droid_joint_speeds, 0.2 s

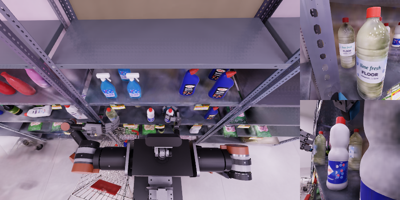R joints 110 -104 11 67 -77 -80 5, 398 -46 156, 13 99 7, -86 8 51, 47, tips -99 -61 139, -105 -121 140, -80 -138 137, -53 -154 133. L joints -86 -56 -143 101 -132 -130 -53, 328 473 131, 94 -3 -35, 10 -94 33, 144, tips -104 36 147, -156 203 128, -127 221 126, -95 234 127. Camera -104 43 1227, 50 3 -86, 1 -100 -2

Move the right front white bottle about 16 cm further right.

[0.10, 0.01, -0.08, 0.03, 0.17, -0.03, 0.00, 1.00, 0.007, -0.076, -0.057, 0.129, 0.198, -0.147, 0.121, 0.202, -0.149, 0.109, 0.199, -0.147, 0.00, 0.00, 0.00, 0.00, 0.00, 0.00, 0.00, 0.01, 0.000, 0.000, 0.000, 0.000, 0.000, 0.000, 0.000, 0.000, 0.000, 0.000, 0.000, 0.000]
